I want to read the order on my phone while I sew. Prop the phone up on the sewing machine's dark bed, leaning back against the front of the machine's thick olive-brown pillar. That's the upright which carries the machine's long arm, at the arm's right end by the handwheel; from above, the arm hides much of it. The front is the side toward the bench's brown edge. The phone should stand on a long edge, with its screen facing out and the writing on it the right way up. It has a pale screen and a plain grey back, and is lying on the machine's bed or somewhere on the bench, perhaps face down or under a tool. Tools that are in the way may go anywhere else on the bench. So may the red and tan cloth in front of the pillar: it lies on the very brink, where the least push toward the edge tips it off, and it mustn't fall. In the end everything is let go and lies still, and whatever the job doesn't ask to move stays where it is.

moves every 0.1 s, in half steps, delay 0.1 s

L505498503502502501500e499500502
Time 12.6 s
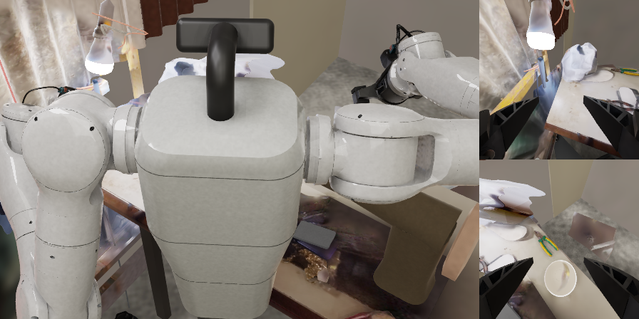C546 R579718507489583555598499521089e617647402 L422716492525558577595501469090e429703370

L520494512505510508500e493502507
L544488524509522515500e483502516
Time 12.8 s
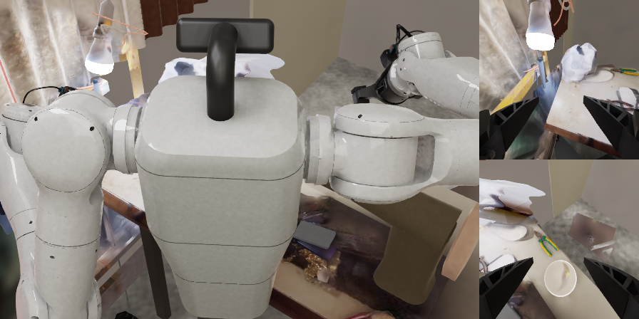C546 R579718507489583555598499521089e617647402 L423716493525558577594504466090e429704371

L571480534515534521500e475504525
L590476536518542528500e471504532
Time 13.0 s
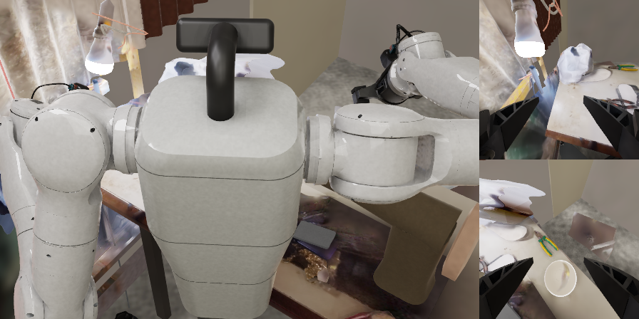C546 R579718507489583555598499521089e617647402 L429714496530556577589514456090e427704373

L611476533520552536500e464504539
L628478524526562542500e460500543
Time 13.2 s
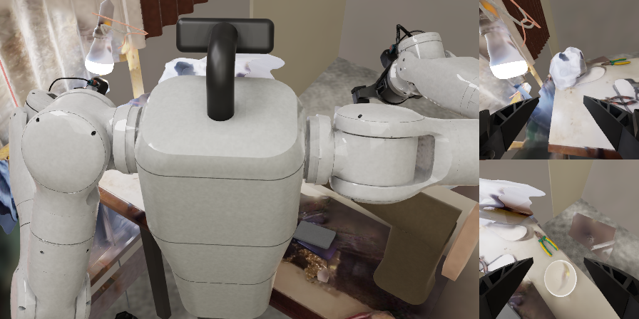C546 R579718507489583555598499521089e617647402 L440712500536555575577528443090e423704376

L639484510528568545500e456498546
L643500491527572552500e453494551
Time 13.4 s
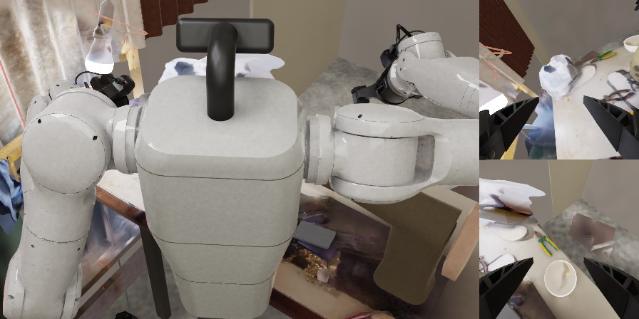C546 R579718507489583555598499521089e617647402 L454710501545554571555546430090e419704381

L642514472528578557500e451490554
L631530451529582560500e449486553
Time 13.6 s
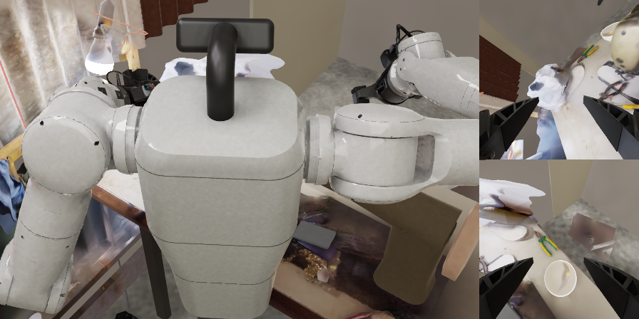C546 R579718507489583555598499521089e617647402 L469712499552557563523562425090e414703386

L611548434527584563500e449480553
L586564421525584567500e449476553
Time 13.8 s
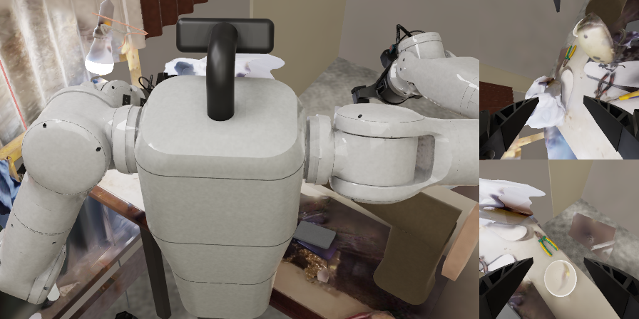C546 R579718507489583555598499521089e617647402 L481717492556564553485570431090e409701391

L557576415525582567500e451472550
L524584414522580567500e452470544
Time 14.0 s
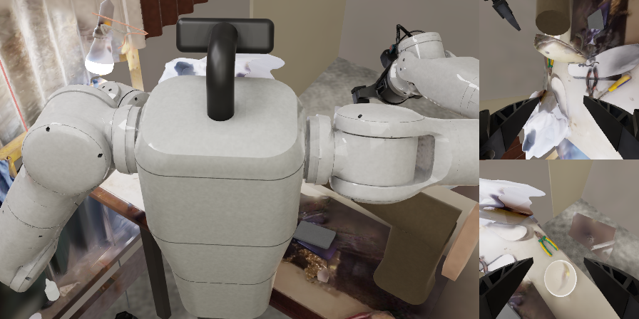C546 R579718507489583555598499521089e617647402 L487725483554573542449568448090e404699396

L494588417519576568500e455466543
L470582426519572565500e458464538
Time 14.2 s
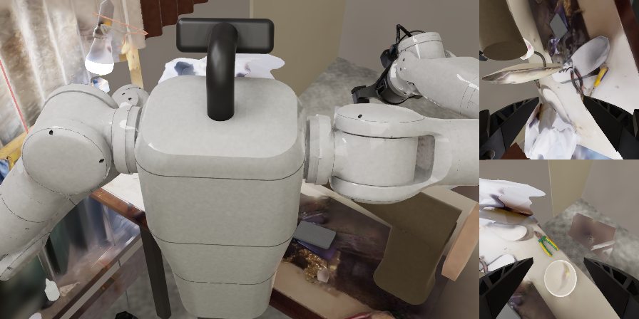C546 R579718507489583555598499521089e617647402 L487734474545583534422555471090e400695400

L452576436516566562500e460464532
L441566447514560558500e466466526
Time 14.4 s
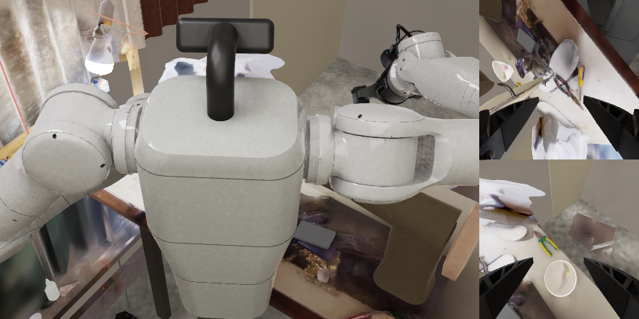C546 R579718507489583555598499521089e617647402 L483742467533590530407536495090e396692403

L434554458511552551500e470468522
L438540467509542543500e473470517
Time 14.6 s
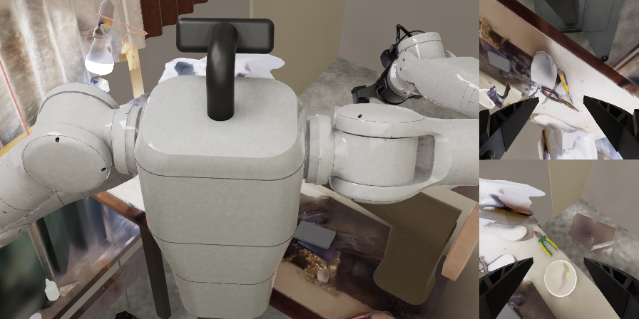C546 R579718507489583555598499521089e617647402 L476748463521594528403517516090e393689406

L446530477507534535500e478476513
L460520485506526525500e485482509
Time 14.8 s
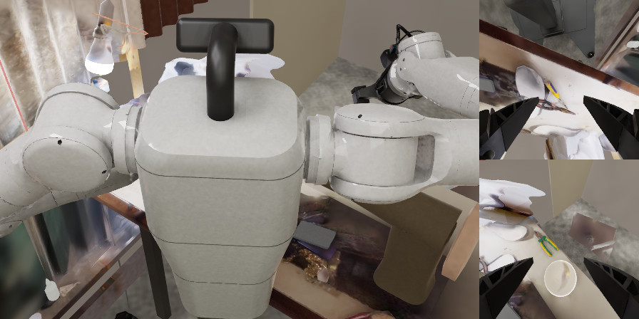C546 R579718507489583555598499521089e617647402 L470751460513595529404504529090e391686407

L474510493503514514500e490488505
L490504496501506505500e496496502
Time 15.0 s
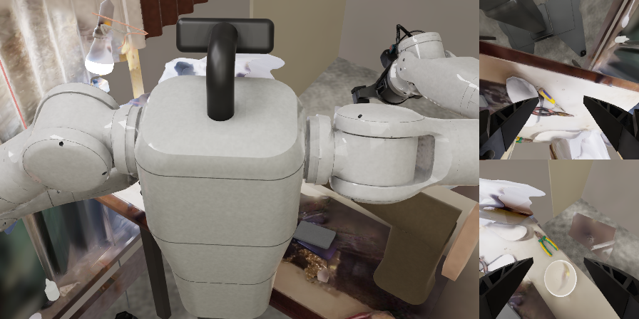C546 R579718507489583555598499521089e617647402 L467753459509595529406498534090e390685407

hold
hold
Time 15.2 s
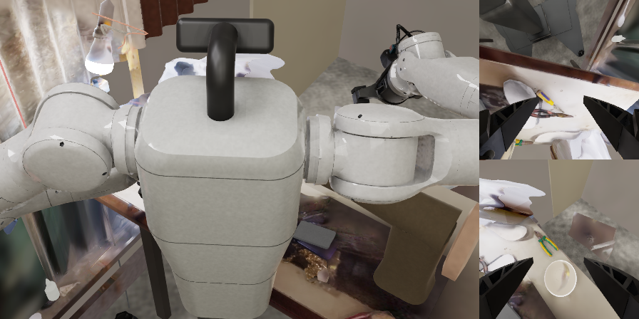C546 R579718507489583555598499521089e617647402 L467753459508595529406497535090e389685407

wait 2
L510502499498498499500e507506504
L538510495495496492500e519518514
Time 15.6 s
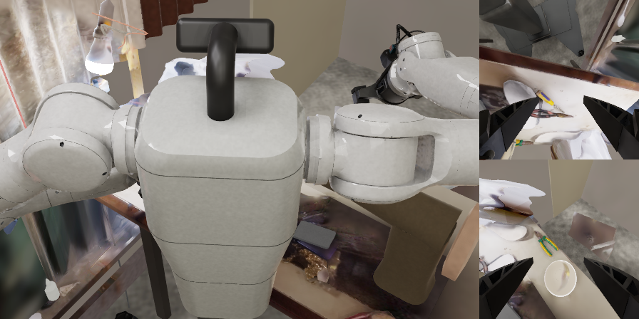C546 R579718507489583555598499521089e617647402 L468753459509595529406498535090e390686408

L579520490492494486500e538532530
L618526483489494479500e558544547
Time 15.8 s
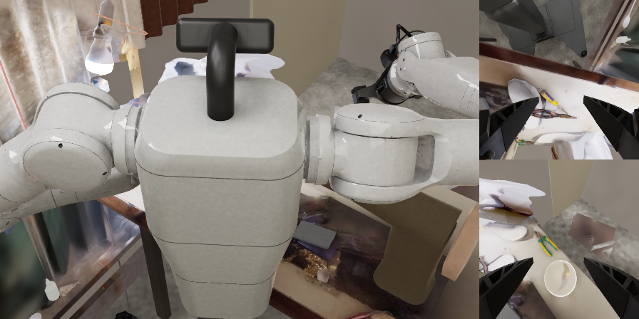C546 R579718507489583555598499521089e617647402 L475755458512596526405503532090e394689411

L649524478489498477500e578548564
L669518469487502478500e596544580
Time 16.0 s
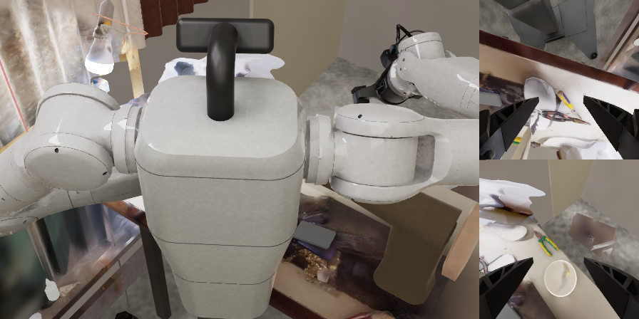C546 R579718507489583555598499521089e617647402 L489758455520595522405513530090e401693417

L678512461489506484500e614534593
L672506460496512491500e627516603
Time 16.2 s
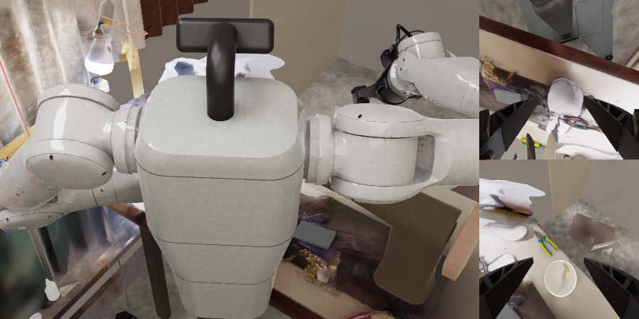C546 R579718507489583555598499521089e617647402 L507760450526595517407520529090e412697425

L655504461504516498500e635494606
L629506469512516503500e636474599
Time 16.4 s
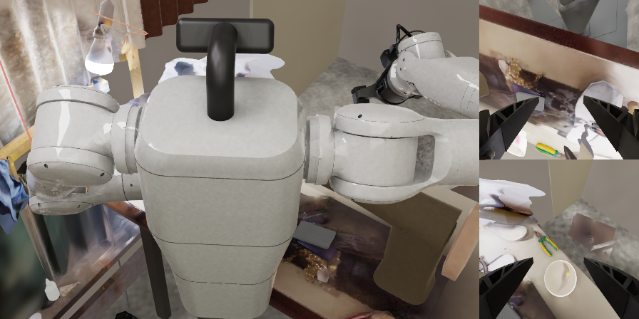C546 R579718507489583555598499521089e617647402 L523761445528595515408522533090e425697435

L600510486521516508500e631456589
L572512504526516511500e623446575
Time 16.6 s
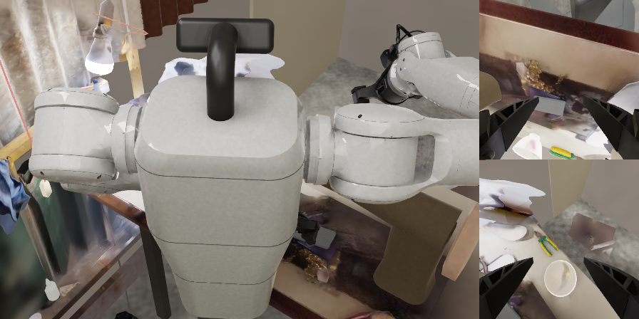C546 R579718507489583555598499521089e617647402 L533763443526594520409517539090e438693444

L552510522529514513500e610442558
L536508534530510512500e593444540
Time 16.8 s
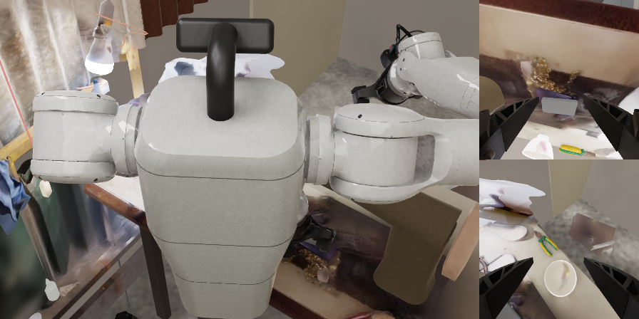C546 R579718507489583555598499521089e617647402 L538764444523593527411509544090e449688450

L523502535525506508500e568454527
L512500526516504505500e540470515
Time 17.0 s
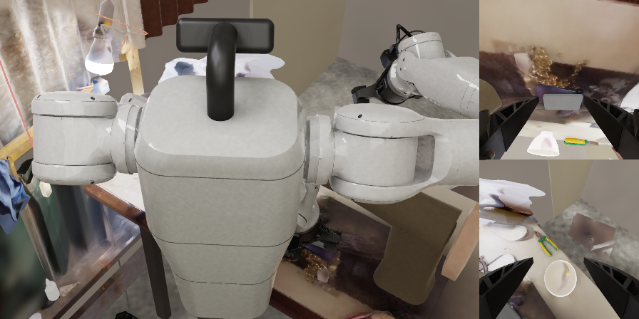C546 R579718507489583555598499521089e617647402 L541765447521591535411503546090e456684453

L505498515508502502500e515488507
L500500504
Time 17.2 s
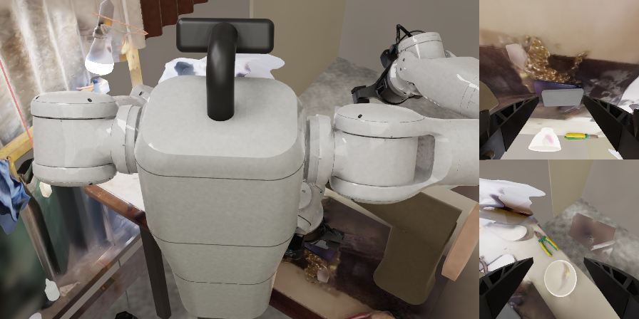C546 R579718507489583555598499521089e617647402 L541765449521590538412500547090e458682454

hold
hold
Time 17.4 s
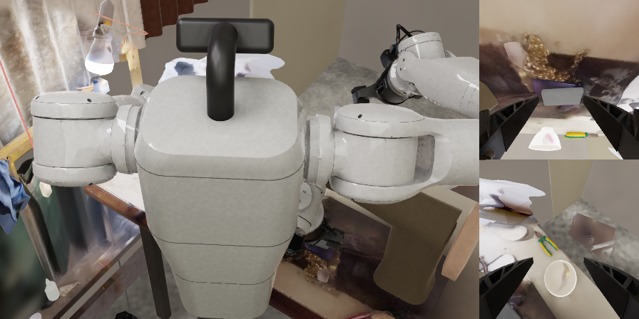C546 R579718507489583555598499521089e617647402 L541765449521590538412500547090e458682454

hold
L499504502
L499508502
L499510502
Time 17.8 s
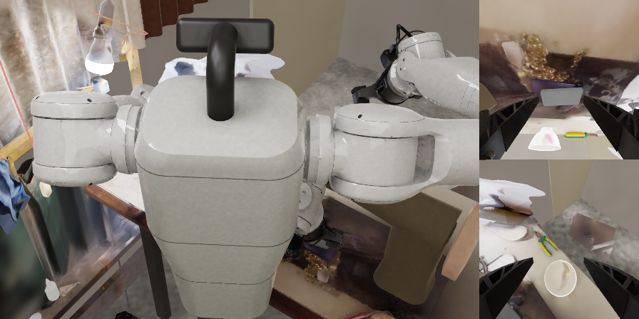C546 R579718507489583555598499521089e617647402 L541765449520590538412500547090e458682454

L500508500498502499500
L500508500e506486509
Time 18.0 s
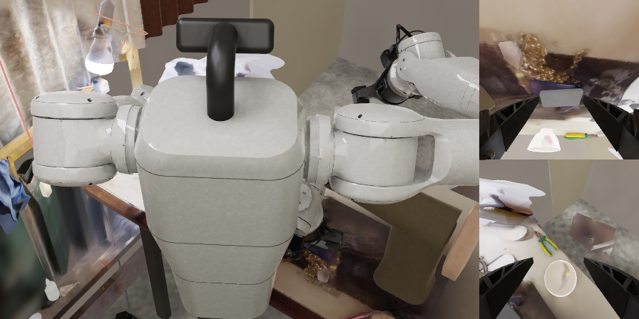C546 R579718507489583555598499521089e617647402 L541766449521590538412500548090e459681454

L496510502e508484510
L499508506
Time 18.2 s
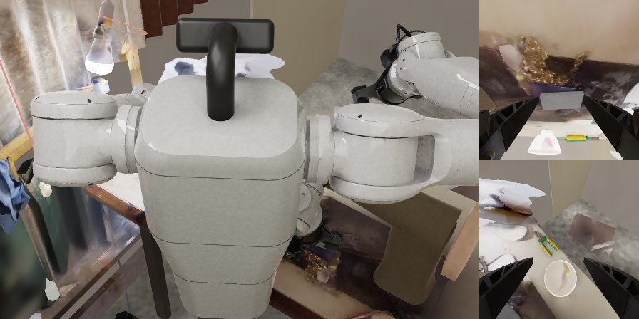C546 R579718507489583555598499521089e617647402 L541767449521590537412501548090e459681455

L500506504500502500500
L501506503
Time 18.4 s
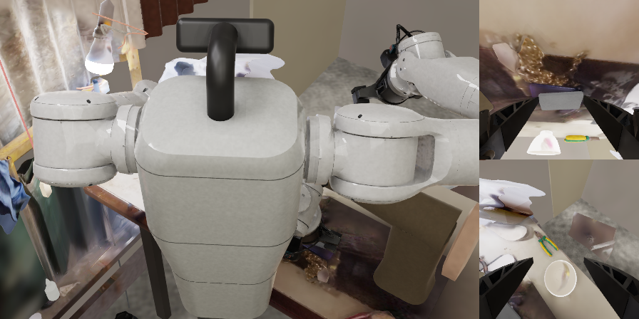C546 R579718507489583555598499521089e617647402 L541768449521590537413501549090e459680455

L501506503
L501506503
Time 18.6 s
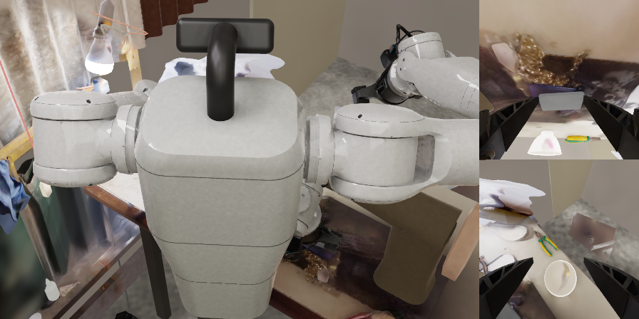C546 R579718507489583555598499521089e617647402 L541768450521590537413501549090e459680455

L502506501e510492504
L502506501e510492504
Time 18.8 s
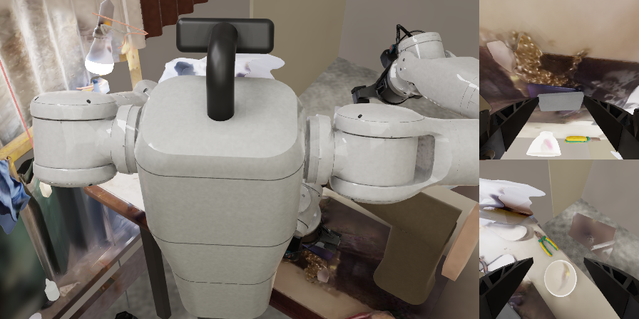C546 R579718507489583555598499521089e617647402 L541769450521591537413501549090e460680455

L501504505
L502506504
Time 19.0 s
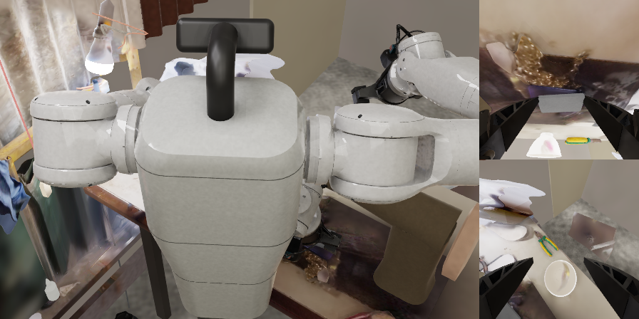C546 R579718507489583555598499521089e617647402 L541769450521590537413501549090e460679455

L503506502
L502506501
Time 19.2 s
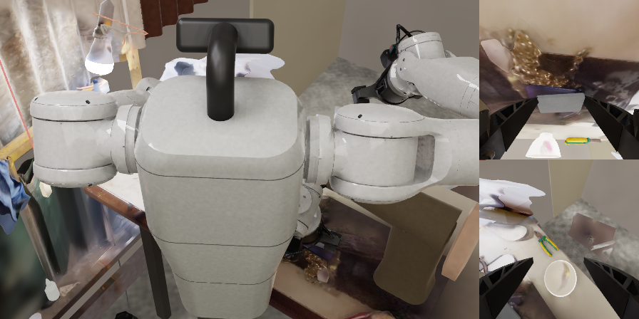C546 R579718507489583555598499521089e617647402 L541770451521590537413500549090e460679455

L502506501
L502506501
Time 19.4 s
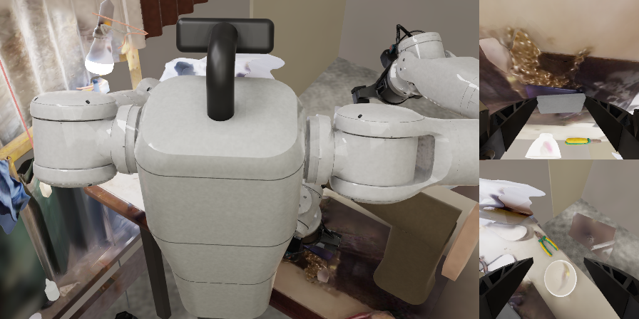C546 R579718507489583555598499521089e617647402 L541770451521590537413500549090e460679455

L502506501
L501508498
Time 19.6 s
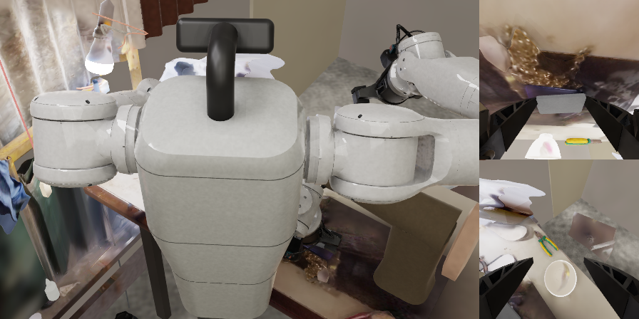C546 R579718507489583555598499521089e617647402 L542770451521590538413500549090e461679455

L500500500
L500500500
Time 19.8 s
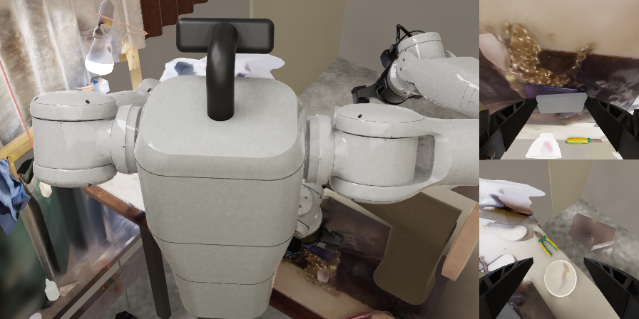C546 R579718507489583555598499521089e617647402 L542770451522590538413501549090e461679455

L500498500
hold
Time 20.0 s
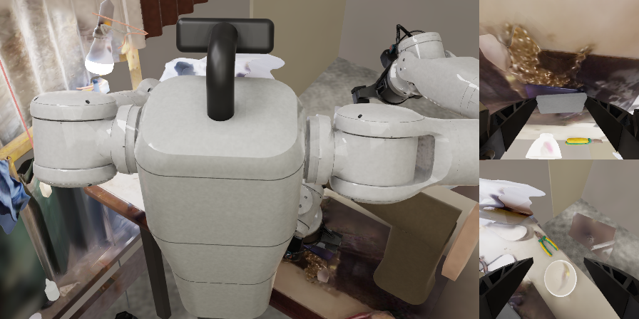C546 R579718507489583555598499521089e617647402 L542770451521590537413500549090e461679455

L500500500500500500478
L500500500501500498478
